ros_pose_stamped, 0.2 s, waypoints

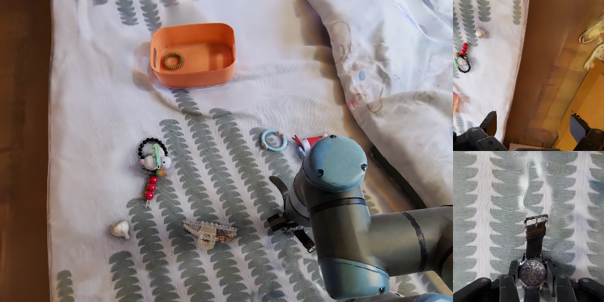R 249 -196 38, -1 0 -100, 0 100 0, 37. L 375 321 430, 48 1 -88, 1 100 2, 88. Camera 144 3 760, 39 -17 -91, -39 -92 0
right_pose: {position: {x: 0.2487, y: -0.1965, z: 0.0380}, orientation: {x: 0.000, y: -1.000, z: 0.001, w: 0.003}}
right_gripper: {position: 0.0372}
left_pose: {position: {x: 0.3752, y: 0.3209, z: 0.4296}, orientation: {x: 0.008, y: 0.969, z: 0.006, w: 0.247}}
left_gripper: {position: 0.0876}

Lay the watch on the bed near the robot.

right_pose: {position: {x: 0.2487, y: -0.1965, z: 0.0371}, orientation: {x: 0.001, y: -1.000, z: 0.001, w: 0.003}}
right_gripper: {position: 0.0000}
